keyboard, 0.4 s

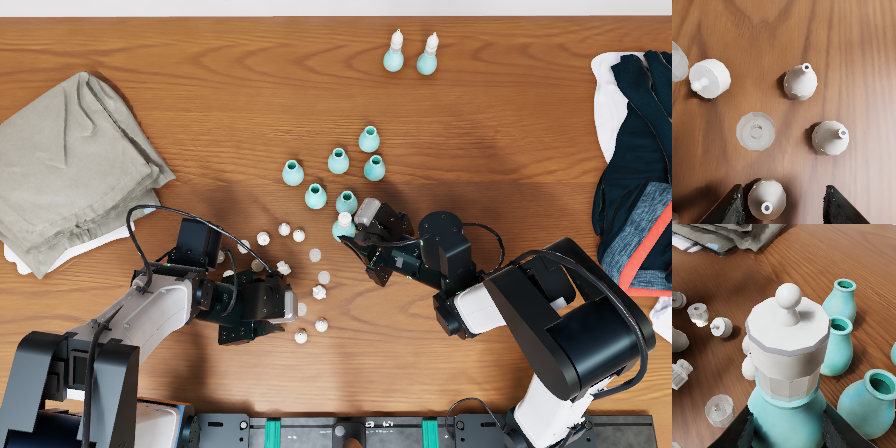R 24 839 282, -80 36 47, 51 2 86, 27. L -85 877 154, 63 77 -3, 3 -6 -100, 38. Camera 908, 1 94 33, 100 -1 0

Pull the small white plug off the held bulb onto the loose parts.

R> x10 L> d20 r50 w57 e5 l6
